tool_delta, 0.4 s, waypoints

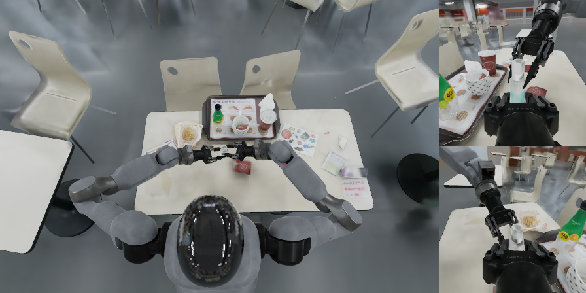R 29 1203 440, -81 54 23, 27 0 96, 35. L 29 1242 440, 87 44 23, 26 0 -97, 35. Camera 1363, 1 93 36, 100 -1 0

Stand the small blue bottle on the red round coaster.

R500500500500500500491 L500501500499500500537
